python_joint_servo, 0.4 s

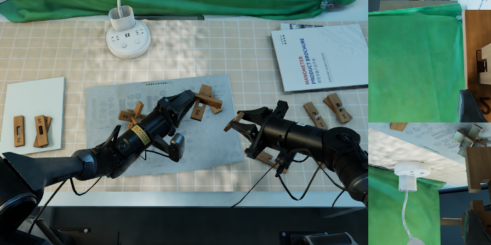R joints 7 69 -33 76 42 78, 265 -120 183, 47 71 -53, -82 57 3, 25. L joints -45 95 -32 5 -55 89, 314 -4 187, 69 -72 -6, -5 3 -100, 24. Camera -21 -4 855, 38 1 -92, 2 -100 0
right.servo_j([0.123, 1.209, -0.581, 1.334, 0.737, 1.365])
right.gripper.move(0.025)
left.servo_j([-0.782, 1.655, -0.565, 0.082, -0.960, 1.559])
left.gripper.move(0.024)

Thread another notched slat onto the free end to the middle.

right.servo_j([0.200, 1.245, -0.635, 1.357, 0.660, 1.440])
right.gripper.move(0.000)
left.gripper.move(0.000)
